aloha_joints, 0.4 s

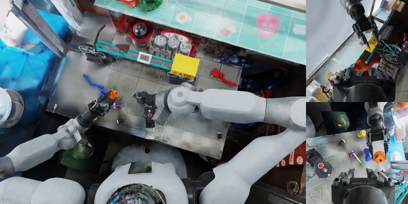R joints 49 43 -89 130 21 -15 -31, 353 20 189, 22 58 -78, 50 62 60, 33. L joints 23 -14 75 -110 24 -24 -59, 381 117 182, 57 -78 26, -27 -48 -84, 43. Camera 160 -41 1182, 17 -1 -98, -6 -100 0
[0.403, -0.245, 1.305, -1.915, 0.418, -0.414, -1.025, 0.42, 0.847, 0.756, -1.556, 2.265, 0.361, -0.254, -0.547, 0.32]

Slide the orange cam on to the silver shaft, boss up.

[0.403, -0.245, 1.305, -1.915, 0.418, -0.414, -1.025, 0.29, 0.731, 0.652, -1.558, 2.273, 0.326, -0.193, -0.332, 0.36]
